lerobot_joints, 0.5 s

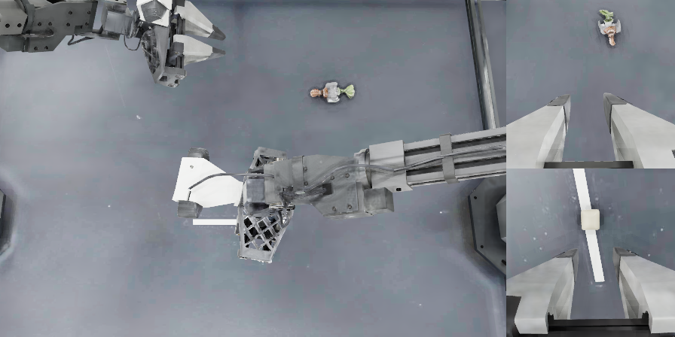R joints -2 21 10 -4 53 11, 7 -23 50, 3 12 -99, 99 -16 1, 25. L joints 46 17 27 -103 42 132, 261 36 105, 1 -90 -44, -100 -1 -1, 24. Camera -141 -7 810, 28 -2 -96, 0 -100 2
{"right_j1.pos": -1.6, "right_j2.pos": 21.1, "right_j3.pos": 9.7, "right_j4.pos": -3.7, "right_j5.pos": 52.6, "right_j6.pos": 11.4, "right_grip.pos": 40, "left_j1.pos": 46.2, "left_j2.pos": 17.5, "left_j3.pos": 27.4, "left_j4.pos": -102.5, "left_j5.pos": 42.4, "left_j6.pos": 132.3, "left_grip.pos": 38}

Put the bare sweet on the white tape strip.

{"right_j1.pos": -0.7, "right_j2.pos": 9.2, "right_j3.pos": 23.0, "right_j4.pos": -6.6, "right_j5.pos": 41.1, "right_j6.pos": 14.3, "right_grip.pos": 40, "left_j1.pos": 46.2, "left_j2.pos": 17.5, "left_j3.pos": 27.4, "left_j4.pos": -102.5, "left_j5.pos": 42.4, "left_j6.pos": 132.3, "left_grip.pos": 38}
